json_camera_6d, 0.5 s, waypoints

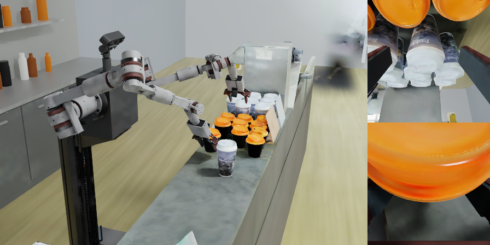R 119 111 1955, 35 60 72, 81 20 -56, 65. L 293 -113 2245, 23 57 79, -92 -12 36, 76. Camera 837, 0 -94 -34
{"right": {"position": [0.119, 0.111, 1.955], "rotation": [0.478, -0.775, 0.413, 0.807, 0.201, -0.556], "gripper": 0.065}, "left": {"position": [0.293, -0.113, 2.245], "rotation": [-0.304, 0.811, -0.500, -0.925, -0.124, 0.360], "gripper": 0.076}}

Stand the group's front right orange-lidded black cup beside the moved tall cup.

{"right": {"position": [0.093, 0.172, 1.882], "rotation": [0.515, -0.764, 0.388, 0.773, 0.218, -0.596], "gripper": 0.061}, "left": {"position": [0.294, -0.113, 2.246], "rotation": [-0.309, 0.811, -0.497, -0.923, -0.128, 0.364], "gripper": 0.078}}
